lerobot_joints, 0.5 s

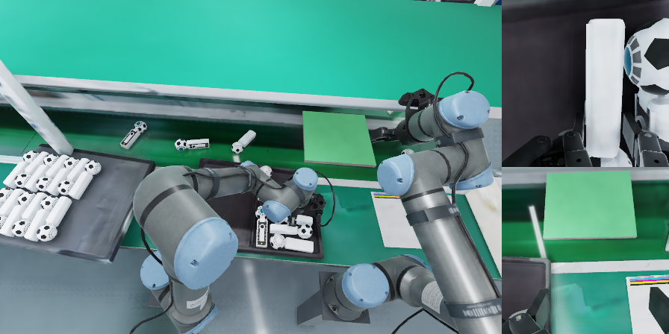R joints -72 -55 -111 -76 82 15, 382 -363 418, 48 1 -88, -1 -100 -1, 87. L joints -132 -103 -120 -47 91 52, 267 -111 45, 0 1 -100, -100 9 0, 38. Camera -181 36 1039, 57 2 -82, 7 -100 2
{"right_j1.pos": -72.3, "right_j2.pos": -54.9, "right_j3.pos": -111.5, "right_j4.pos": -75.6, "right_j5.pos": 82.0, "right_j6.pos": 15.5, "right_grip.pos": 99, "left_j1.pos": -132.1, "left_j2.pos": -102.6, "left_j3.pos": -120.2, "left_j4.pos": -47.3, "left_j5.pos": 90.8, "left_j6.pos": 52.1, "left_grip.pos": 43}

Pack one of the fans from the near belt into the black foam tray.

{"right_j1.pos": -72.3, "right_j2.pos": -54.9, "right_j3.pos": -111.5, "right_j4.pos": -75.6, "right_j5.pos": 82.0, "right_j6.pos": 15.5, "right_grip.pos": 99, "left_j1.pos": -127.9, "left_j2.pos": -97.5, "left_j3.pos": -118.2, "left_j4.pos": -50.9, "left_j5.pos": 85.9, "left_j6.pos": 54.5, "left_grip.pos": 43}
